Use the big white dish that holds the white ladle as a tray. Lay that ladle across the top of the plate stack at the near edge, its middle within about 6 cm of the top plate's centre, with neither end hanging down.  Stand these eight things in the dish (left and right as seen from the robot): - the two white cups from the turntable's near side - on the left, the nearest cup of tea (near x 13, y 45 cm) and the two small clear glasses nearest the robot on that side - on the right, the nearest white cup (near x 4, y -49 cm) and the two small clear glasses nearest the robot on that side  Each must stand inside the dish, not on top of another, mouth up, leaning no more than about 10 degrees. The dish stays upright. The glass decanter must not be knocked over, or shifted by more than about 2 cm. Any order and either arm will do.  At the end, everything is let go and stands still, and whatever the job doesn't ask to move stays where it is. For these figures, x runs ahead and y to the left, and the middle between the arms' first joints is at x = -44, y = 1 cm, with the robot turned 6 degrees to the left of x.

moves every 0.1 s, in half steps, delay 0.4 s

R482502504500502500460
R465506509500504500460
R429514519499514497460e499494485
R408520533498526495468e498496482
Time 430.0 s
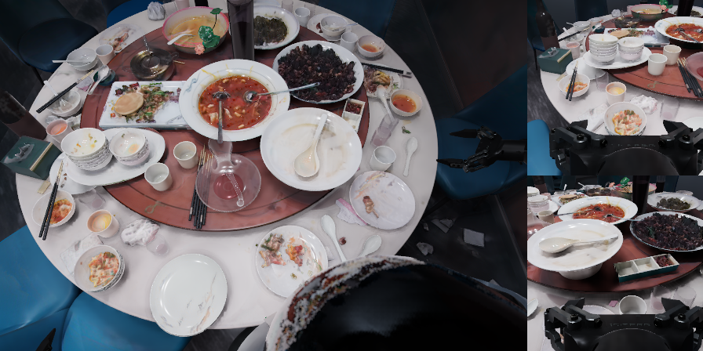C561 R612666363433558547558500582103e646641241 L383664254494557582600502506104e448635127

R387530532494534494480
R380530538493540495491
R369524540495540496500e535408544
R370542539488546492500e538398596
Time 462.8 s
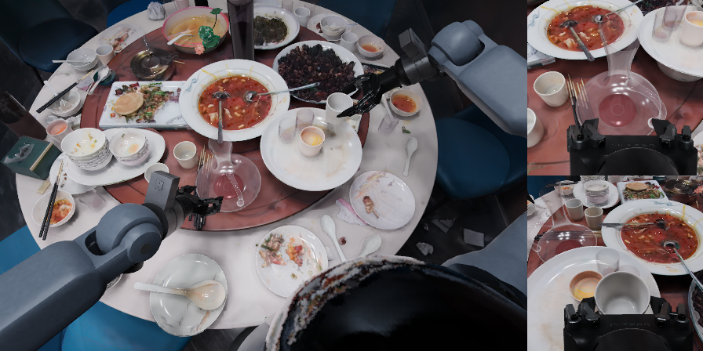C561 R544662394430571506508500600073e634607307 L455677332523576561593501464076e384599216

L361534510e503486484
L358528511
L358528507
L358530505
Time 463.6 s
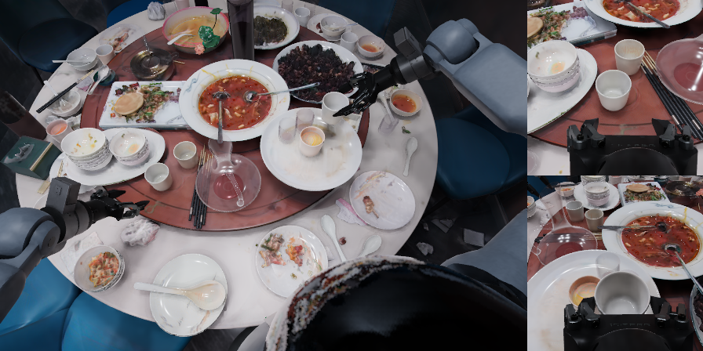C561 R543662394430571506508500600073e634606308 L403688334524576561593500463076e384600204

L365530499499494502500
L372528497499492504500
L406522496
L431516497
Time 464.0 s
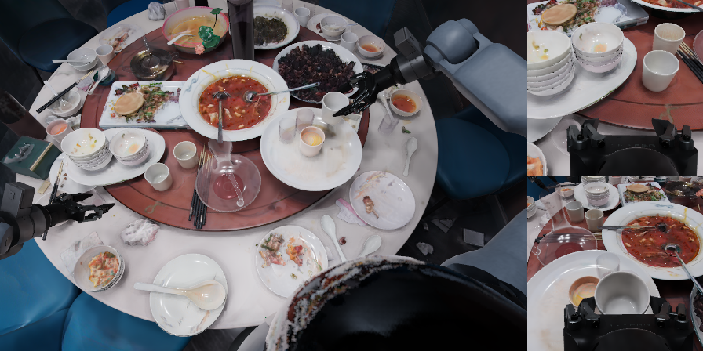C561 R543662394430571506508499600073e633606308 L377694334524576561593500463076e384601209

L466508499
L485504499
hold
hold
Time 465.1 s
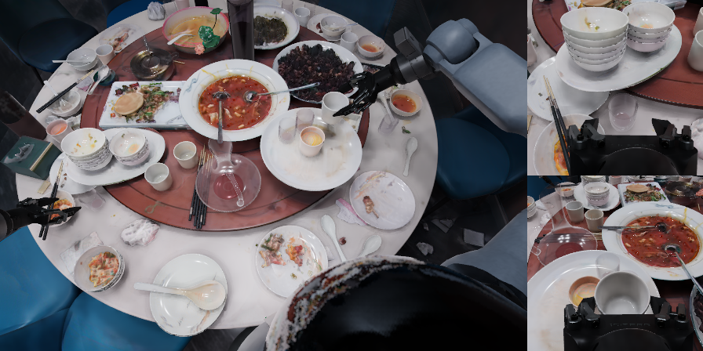C561 R543662394430571507508499600073e633606308 L357699334521576561594501466076e384605220

R502568494 L506544532
R503548497 L500532523
R505534498 L502524518
R504516501500500500514 L499512510500500500462
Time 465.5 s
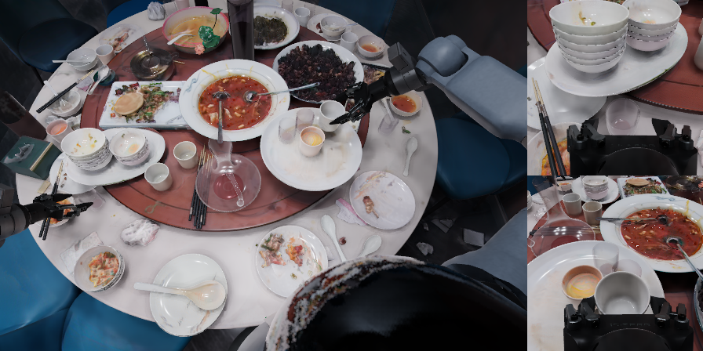C561 R542674394430571506508499600073e633608309 L360709342523576561594500465076e385609227

R504508501500500500510 L498502506500500500462
R504504501500500500508 L497498501500500500473
R503504499 L500498500500500500485
R503504499 L500498500500500500485
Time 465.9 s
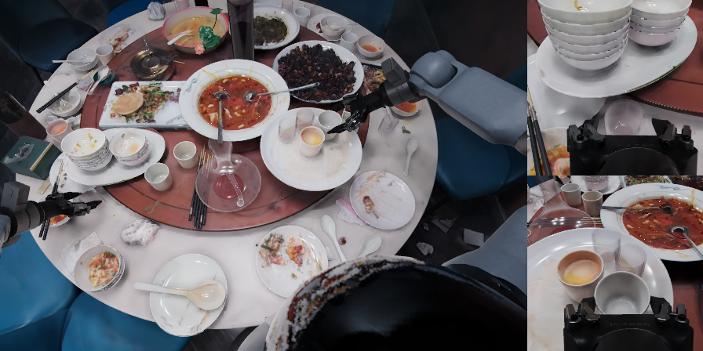C561 R542681394430571506508499600074e632608310 L361714346523576561594500465065e386613233

R503504499 L499498502500500500485
R503504499
R504486499 L500482500
R504468499 L500464500
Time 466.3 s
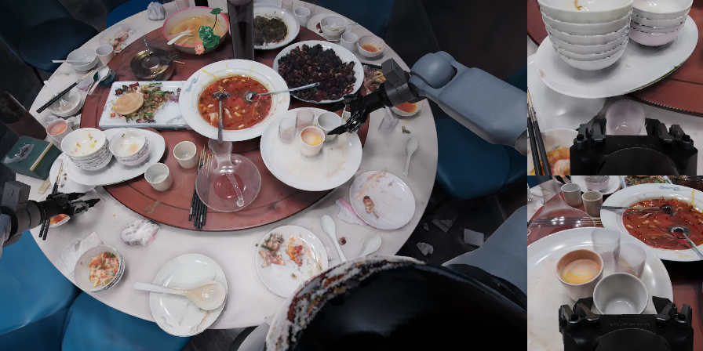C561 R543681394429570506507499600082e632608310 L361714346523576561594500465053e386613233

R516452503502504501500 L497438501
R526446505502508501500 L498428499
R554474509502514501500 L502410501
R572500513502518501500 L506400502
R596528522500526500493 L533402514502506501490
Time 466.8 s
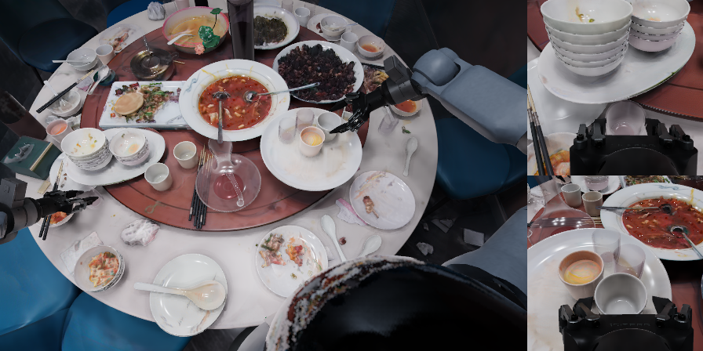C561 R544677394430571507509499600082e634608307 L361708346523576560594500465053e386610232

R604538529500528500493 L562412524502510501490
R615542535499532497495 L598434535500518500490
R620540538499534497500 L617446546500522500490
R618542538500534500500 L632458551500522500490e510488527
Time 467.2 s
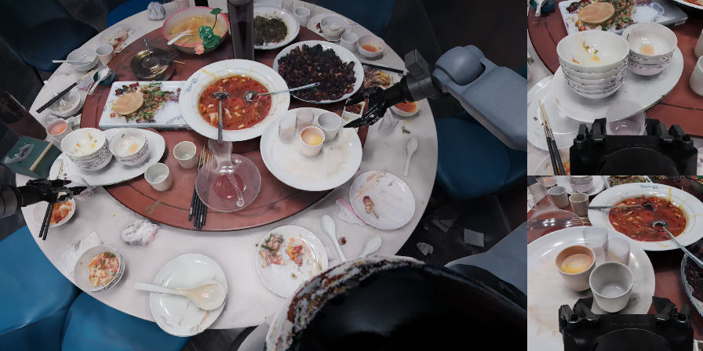C561 R559676397431571517522499598080e639610300 L362689347523576561594500465053e386601228

R620550534500534500500 L629464550500522500490e510492531
R619554530498534499500 L629470548501520498490
R619554530499532497500 L629472548501520498490
R613550529499530497500 L627468549500518500490
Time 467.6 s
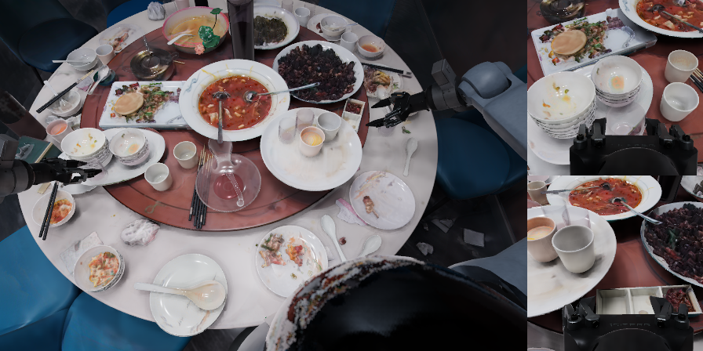C561 R582684405437571532544499590075e642612294 L384677356530577557588501453053e387595231

R605546527498530499500 L624462552502516501490
R578534519499522497500 L624462552502518501490
R555526513499514497500 L622464552500518500490
R523510508500506500500 L621462554500518500490
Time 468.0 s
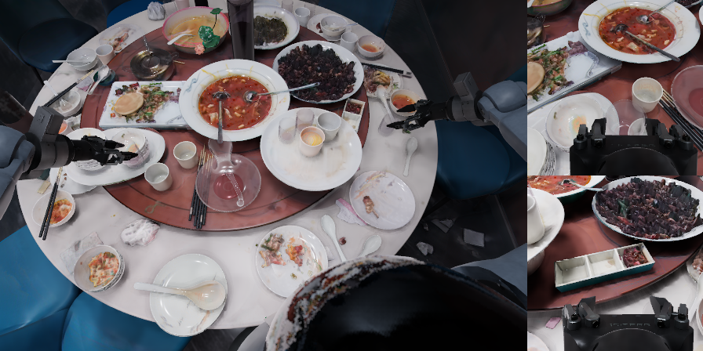C561 R605694411447572545564499577075e644613292 L409672366538577552581500442053e391593240

R510504501 L616462556502518501490
L615464554503518499490
L617468552501518498490e567480575
L621478543500516500490e569482569
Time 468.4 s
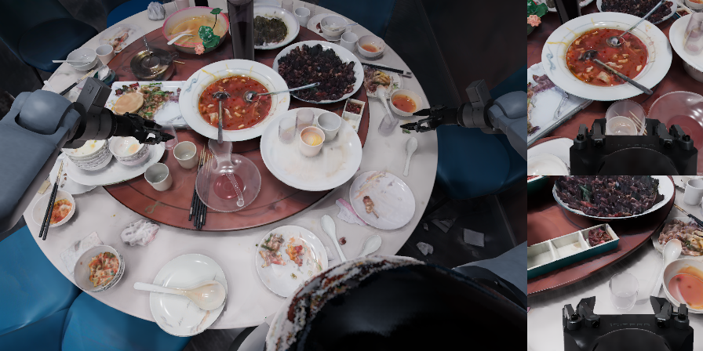C561 R617700414453572550572499569075e643613292 L436665376544577547573500431053e399589253

L620480534501516503490
L621488507500510500490
L627500484500506500490
L627516454500496500490
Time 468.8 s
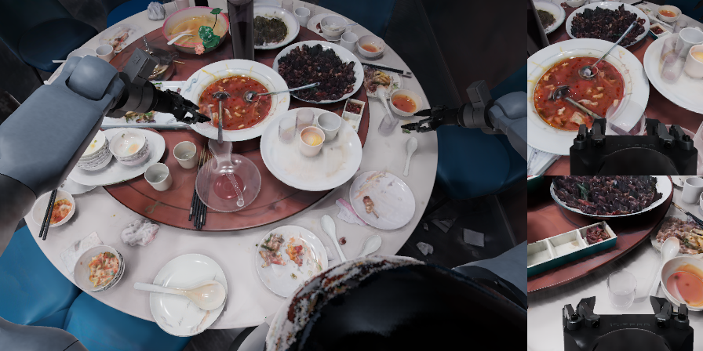C561 R617700414453572550572499569075e643613293 L462659386551576540562500422053e410587266

L631520436500488500490
L622518431498478499490e502474488
L619512440498470499490e523466502
L587508459499476504490
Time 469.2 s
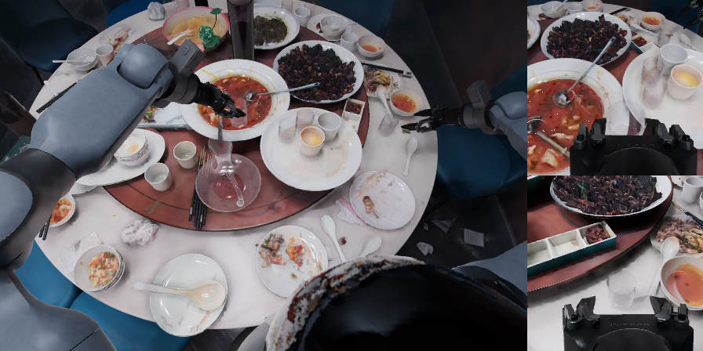C561 R617700414453573550572499569075e643613293 L486659386551576541562501422053e417584272

L563506472499486502490
L524498494500492500490
L510498497e513482500
Le510482497
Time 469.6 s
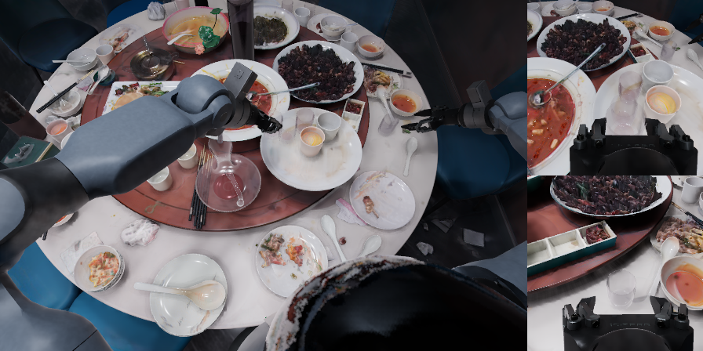C561 R617700414453573550572499569075e643613293 L508662375542576549576500435053e418580271

L497498503
hold
hold
hold
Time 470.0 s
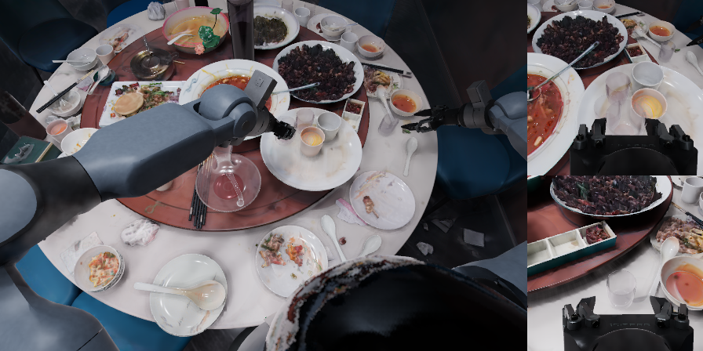C561 R617700414453572550572499569075e643613293 L511662374540576550578500438053e421579273

R493512508 L501516503
R484522515 L502532501
R472544524 L501560498
R470556532 L501574496501500503490e509520518
R473558529 L503576492e509522518
R481552523 L505570491
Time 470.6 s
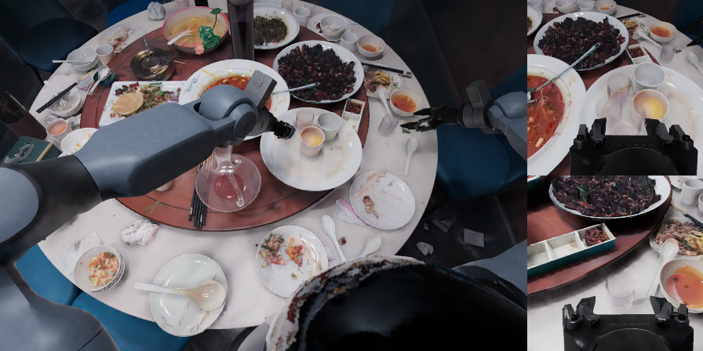C561 R615701416452572551572499569075e641612296 L511664375540576551579500438053e422579273

R488540517 L501550496
R490532511 L501536496
R498518506500502500462 L499514502500500500514
R503510499498502499462 L500508500500500500510
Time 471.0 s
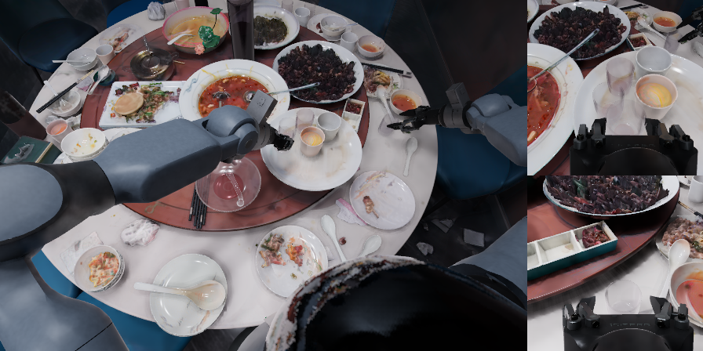C561 R608710423452572551572499569075e635612306 L511677375539576552579502438053e423584276

R503506497498502499473 L500502500500500500507
R503504497498500499484 L501504498
R501504496500500500484 L501504496
R501504498500500500484 L501504496
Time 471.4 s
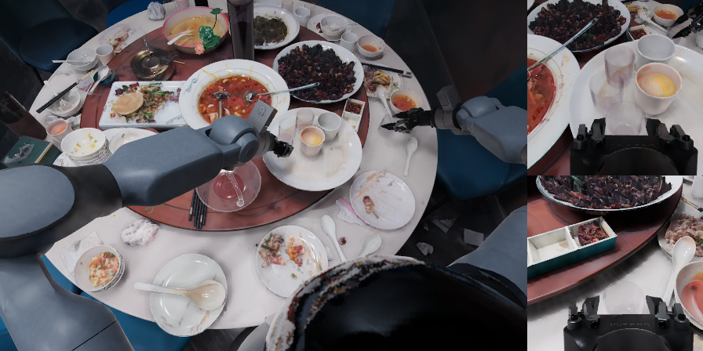C561 R607713425452572551572499569053e632613310 L511681375539576552579501438062e423586277

R499490497 L499488497
R497474497 L499472497
R490452492500498500490 L488442504503498497500
R480436491502496501490 L478428509506498496500
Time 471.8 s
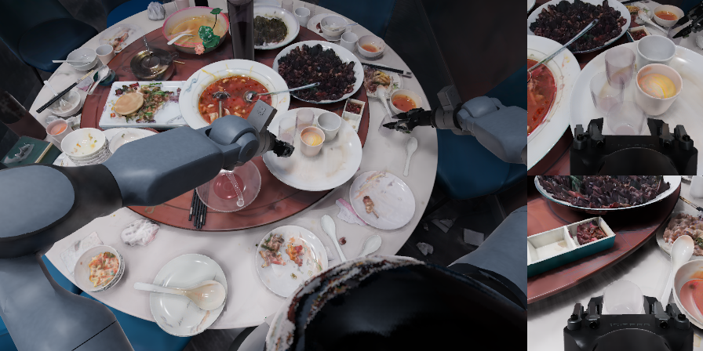C561 R607713425453572551573499569054e633613309 L511681375539576552579501438062e423586277

R461428480503490503490 L449422518508496494532
R446426466502486505490 L427420525512494491532
R433424451502482505490 L399430532512492491523
R424420439503478503490 L393442532511494493506
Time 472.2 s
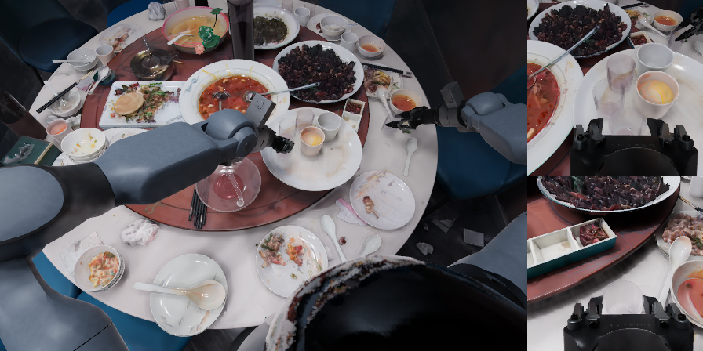C561 R608707422454574550572498569054e636612304 L509672376540575553579501439062e420583274

R419412435503478503490 L380452534508494496500
R420404440503478503490 L376456532505494498500
R420404440503478503490 L370464526
R420408438503478503490 L366474518e484482467
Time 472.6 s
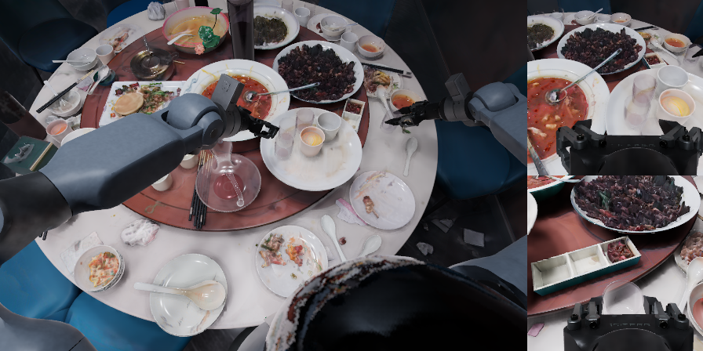C561 R598694412448574544564499577054e643613293 L492659381542568560581501442094e412580265

R418418433503480503490 L364496500e479488463
R414426431503480503490 L367510487
R405440426502478501490 L381538464501500498500
R400448428502480501490 L397552451503500497500
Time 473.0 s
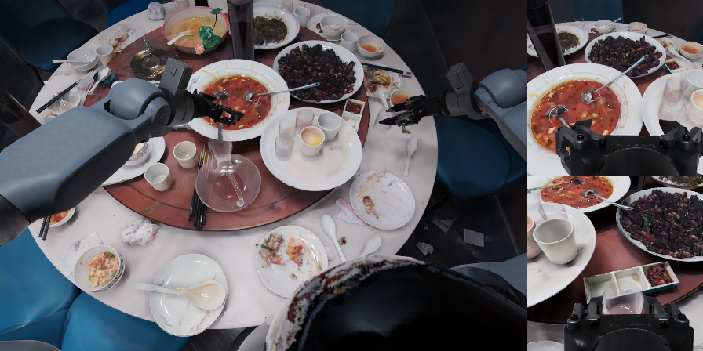C561 R584677398442573536552500585054e646616284 L467653385543567561582500443094e405580256

R401460439502482501490 L406570437503500497500
R405470451504486501490 L419574429504502495500
R426482469502490501490 L424576426
R445488481502492501490 L424578426501502496500
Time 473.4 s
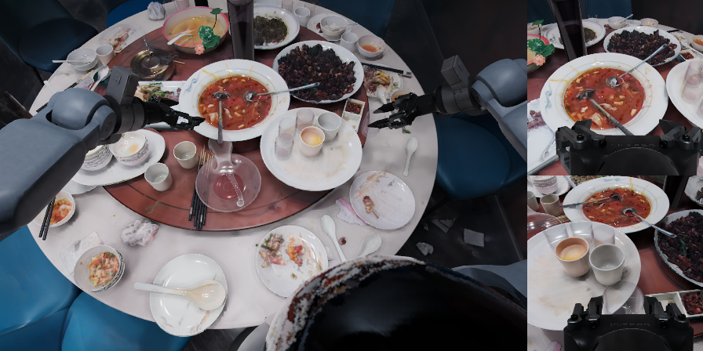C561 R566666384437573528540500591054e647618281 L442658379542565563582502443094e398582246

R472492494 L425572429503502497500e466552439
R489496496 L418574426501500496500e471552439
R498496499 L426564433502498494500
R498496499 L428560438503498497500
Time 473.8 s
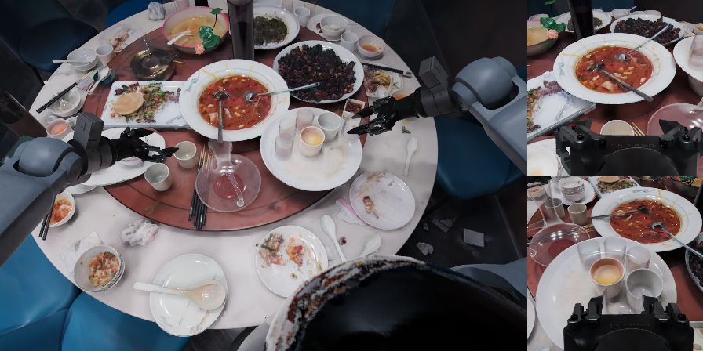C561 R552662377435572524534499594054e647618282 L426672365545562564581502441094e390590234

R498496499 L447548453
Re499488502 L460534469
Re499488502 L483512488
L492506493
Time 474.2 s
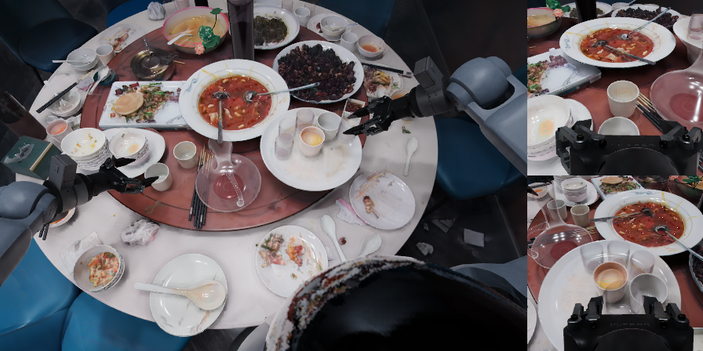C561 R550662377435572524533499594054e647617283 L411686351547559565581501441094e386598224

L499500497
hold
hold
hold
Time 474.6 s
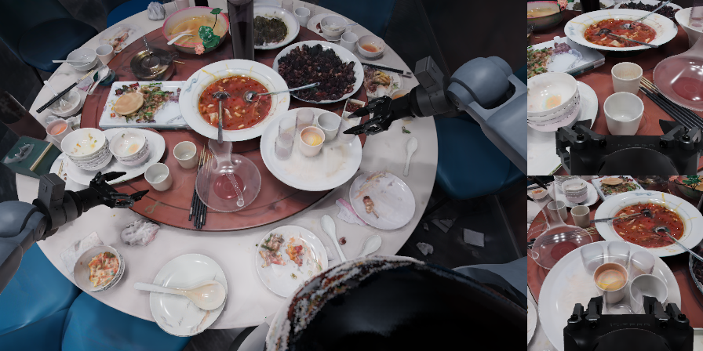C561 R550662377435572524533499594054e647616283 L407690348547559566581501441094e385600221

hold
hold
hold
R499518502 L506510508
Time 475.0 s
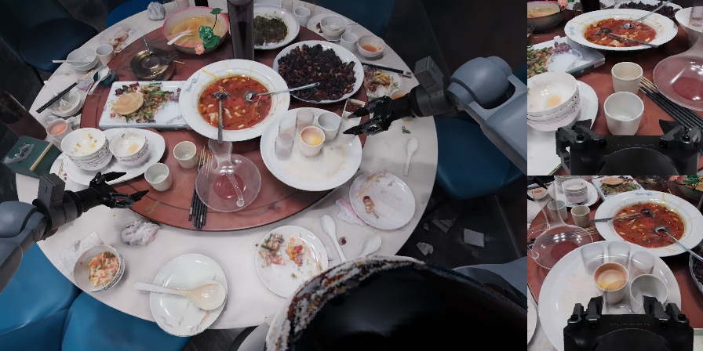C561 R550661377435572524533499594054e647616283 L406690347546559566581501442094e385600221

R499534502 L512518519
R501558498496498499490 L528534535
R501570498 L534542548501500498500
R504572499 L533542544
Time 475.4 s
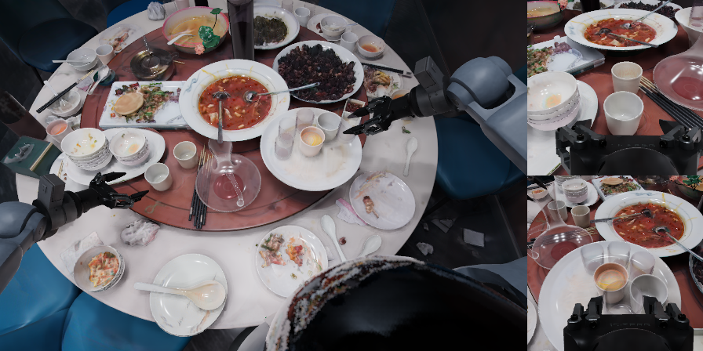C561 R550662377435572524533498594054e647616283 L406690348546559566581501442094e385601223

R507568498 L525538538
R504548499 L516524531
R504534499 L515518524
R504514501500500500514 L505510515500500500462
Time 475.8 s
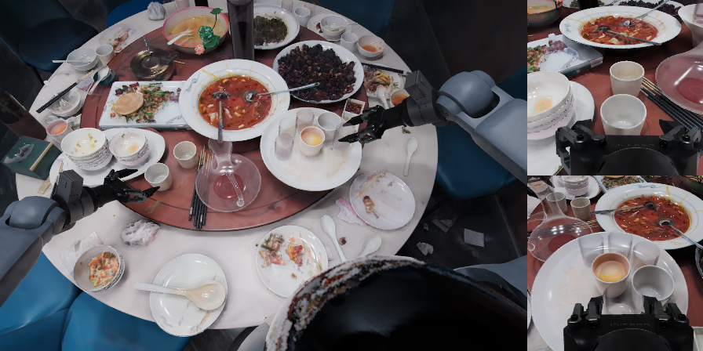C561 R550674377435572523532499595054e647615284 L413698355547559565581500441094e386603231

R504508501500500500510 L504504508500500500462
R504504501498502499507 L501498504500500500472
R506506500 L501498503500500500484
R504504499 L501500503500500500484
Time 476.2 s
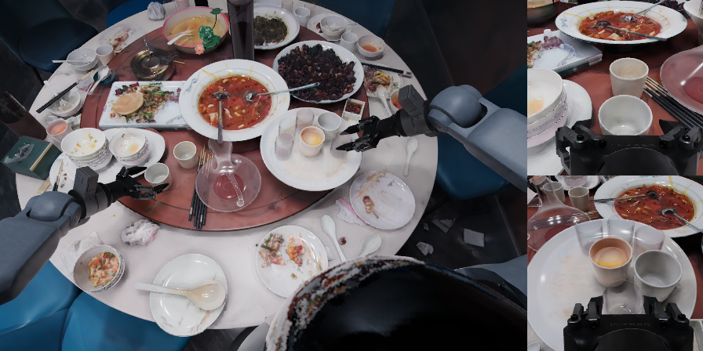C561 R549681377435572523532499595055e646615284 L416702360547559565581500441084e387606236

R504504501 L501500503500500500484
R504488499 L501482503
R504474499 L501464503
R508450501503498503500 L508440496
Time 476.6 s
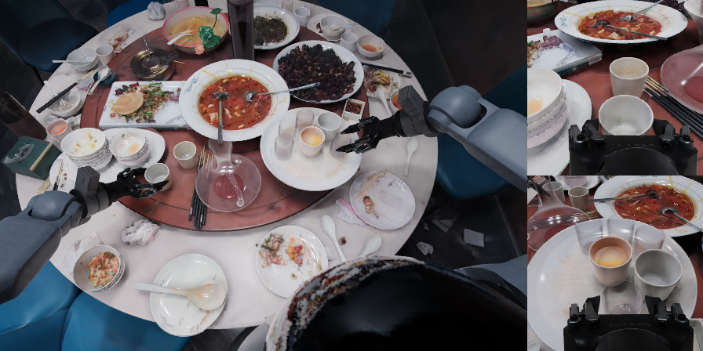C561 R550681377435572523532499595063e647615284 L416702360547559565581500441073e387606237

R512438496 L510430491
R537454492502500505500 L528420474
R551470488504498508500 L544416460503502499490e489472428
R577482491502504505500 L569418442e490478416
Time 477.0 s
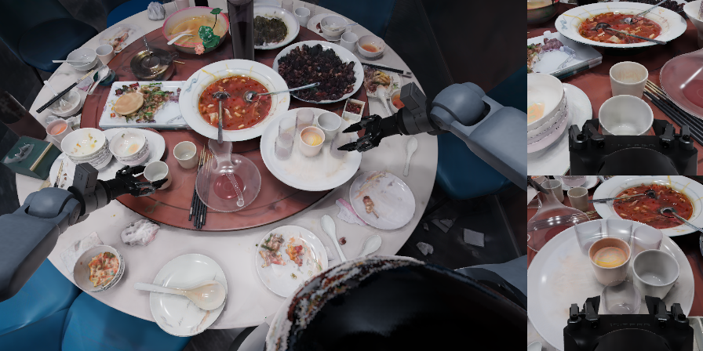C561 R551677376434572522532500595063e647615282 L416697359547560565581500442073e387603234

R589478500502506501500 L586418431503504499490
R603474503500508500500e510496455 L605424427503508499490
R611472503500508500500e507492458 L611434427501506498490
R612480502500508500500 L618448431
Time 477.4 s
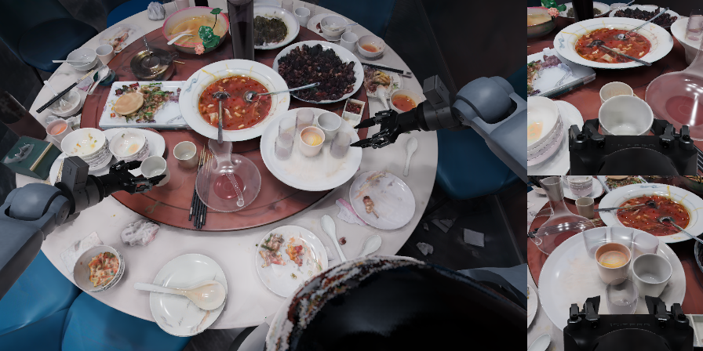C561 R561670374432570523531500595063e649617275 L422681352546560566582500442073e385597222

R601480502502508501500 L626450439500506500490
R573486503500506500500 L634458452502506501490
R550490503 L635464467e501494515
R523494502 L641480484
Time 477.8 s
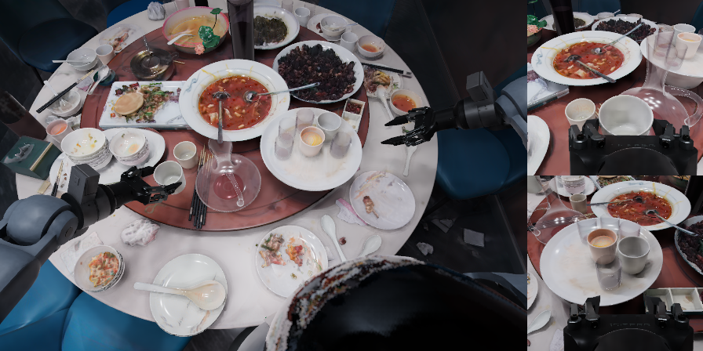C561 R582665373433570525535500594063e650617267 L442668338547559565581500441073e385594208

R508496501 L644488500501502498490
Re502486494 L640496518500498500490
Re502482494 L634500529
L631500538500498500490
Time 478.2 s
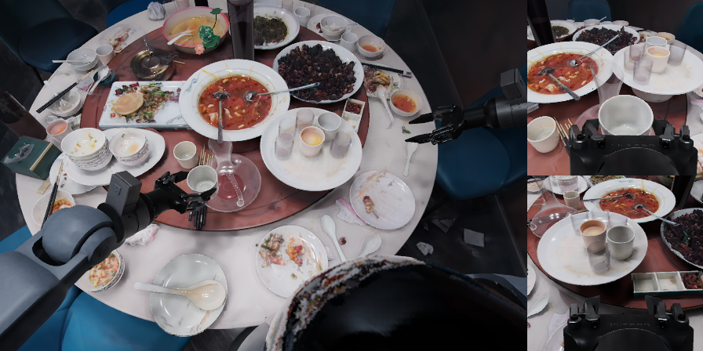C561 R593663374434570527537500593063e651617264 L467661333548559565580501440073e386591212

L624500546501494498490
L624496551501494498490e567504639
L622494552500494500490e578510632
L621492554502492501490
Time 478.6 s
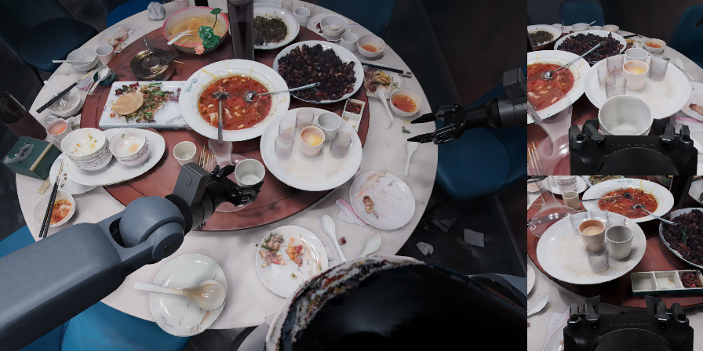C561 R593663374434570527537500593063e651616264 L495661339546559566582500443073e393586237

L620492556503490499490
L611496557501492498490
Re501486496 L602500560501492498490
Re501484496 L569500552503492499490e567542558
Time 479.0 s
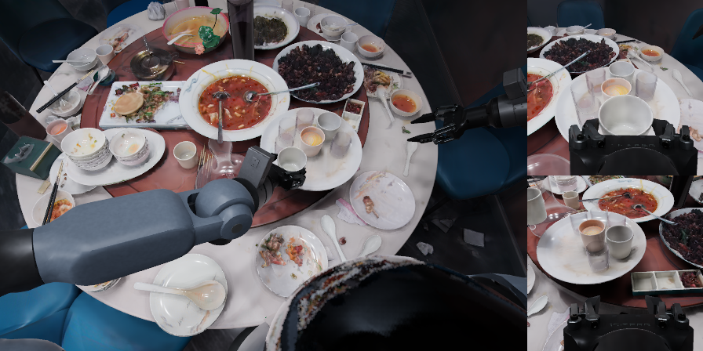C561 R593663373434570527537500593063e651615264 L520661349542560569585501447073e409586264

L546500538e540546537
L518502521
L508498507
L499498504
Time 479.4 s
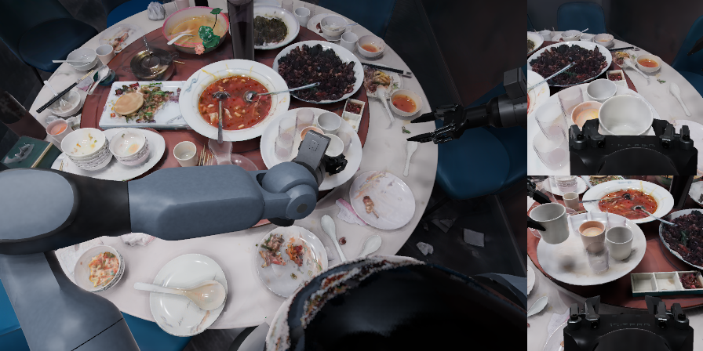C561 R593663373434570527537500593063e651614264 L541661359539559571587501451073e426588281

hold
hold
hold
hold
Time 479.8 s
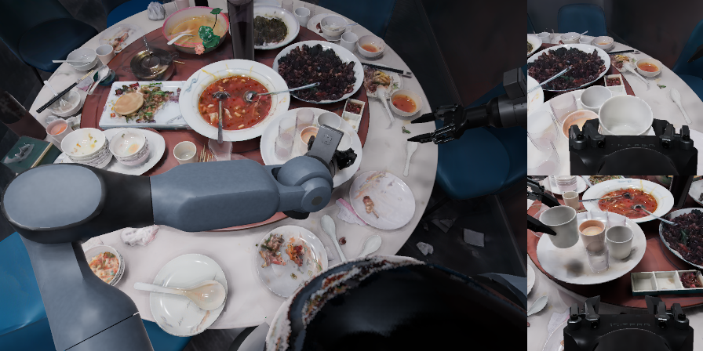C561 R593663373434570527537500593063e651614264 L544661361539559571588500452073e430593284

L500516500
L500534500500498500490
L500560500
L500570500e501568515
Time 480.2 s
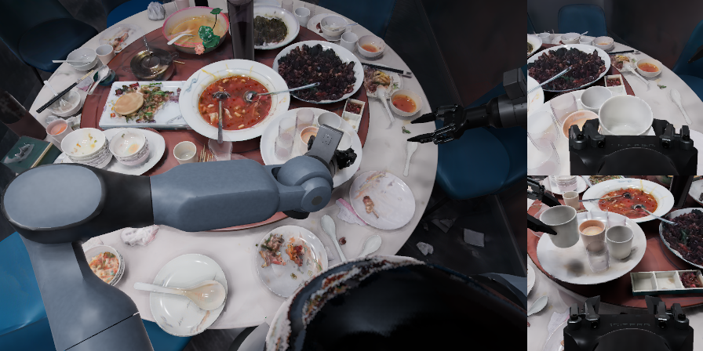C561 R593663373434570527537500593063e651614264 L544661361539559571588500452073e430594284

L500574500497498501490e498578512
L499570497
L500546500
L501532498
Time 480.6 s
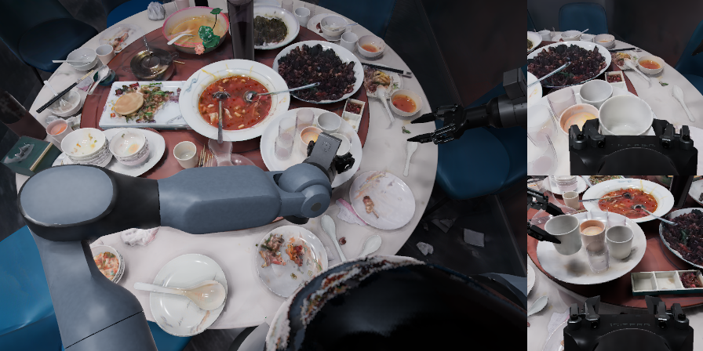C561 R593663373434570527537500593063e651613264 L544670362538558572588501453073e431599286

L502514501500500500514e494536498
L501508498498500499510e492530497
L498502499498500499507
hold
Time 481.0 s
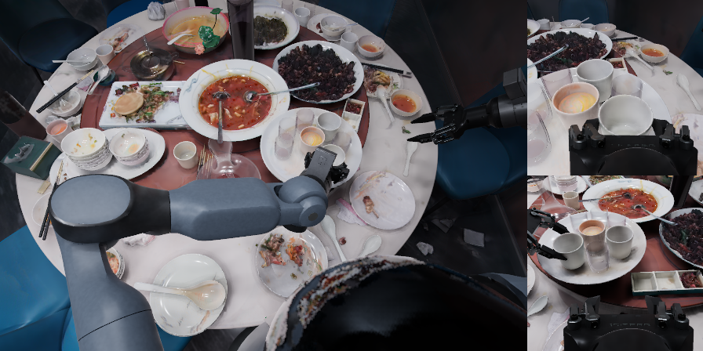C561 R593663373434570527537500593063e651613264 L544680362537559572589501454073e431609287

hold
hold
L494484500
L492466497
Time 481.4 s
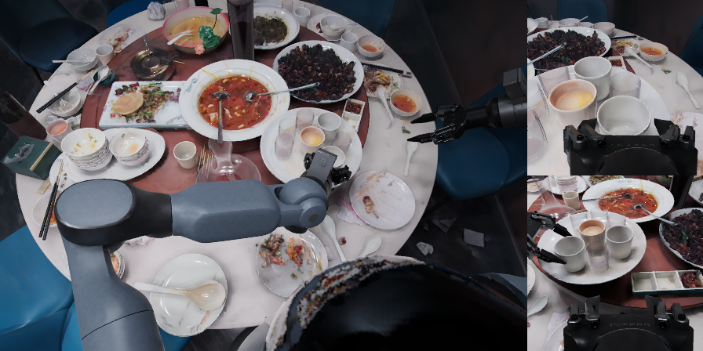C561 R593663373434570527537500593063e651613264 L545681361537559571588500453082e431612287

L479448486e466494482
L464444475498504499500e449494471
L435462456496506501513
L417474441497508503513
L402494429497510503509
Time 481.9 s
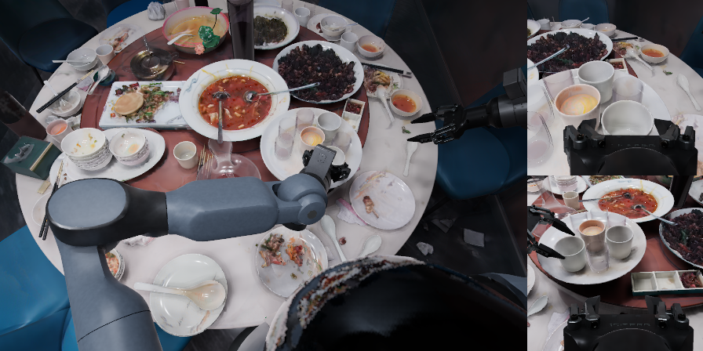C561 R593663373434570527537500593063e651613264 L542675361537560571588501453082e426609284

L397506425495510502500
L391516425492508504500
L392512428494508504500
L387512435494506504500
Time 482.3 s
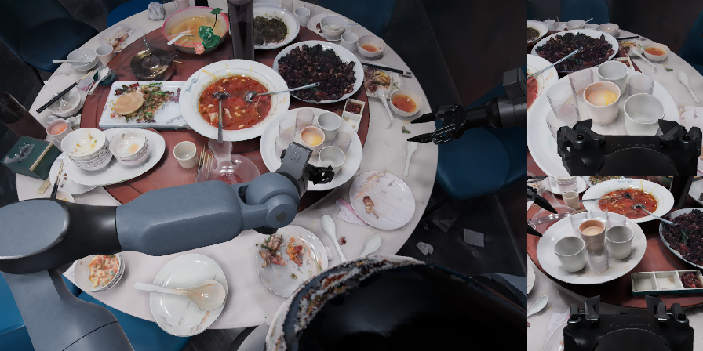C561 R593663373434570527537500593063e651613264 L525669352540561568586501449094e410606271

L385510442494506504500
L379510463495508502500
L373510480495508502500e471478379
L368512508497508503500e485472412
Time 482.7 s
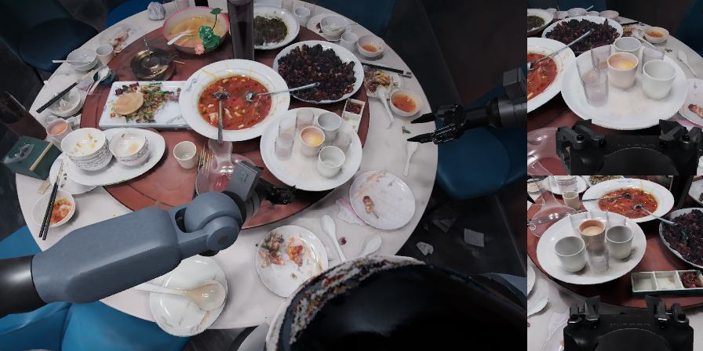C561 R593663373434570527537500593063e651613264 L501672338541565564584501445094e393604247

L367510529499510504500
L367514551497508501500
L371516564497506501500
L378520580499506504500
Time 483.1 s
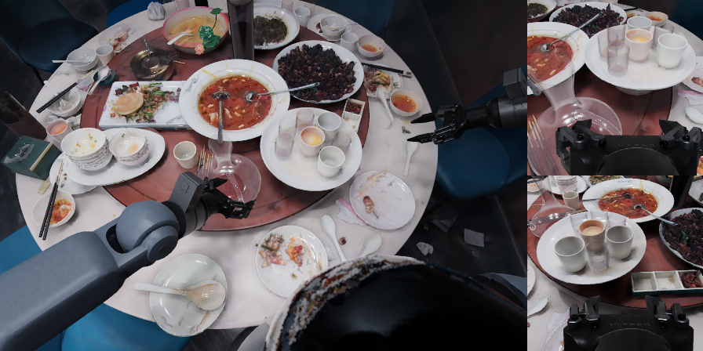C561 R593663373434570527537500593063e651613264 L476674333545568558578501438094e385601225

L386524587499508504500e514486567
L393532592497508501500e520496581
L391538597499506504500
L399540594499502504500
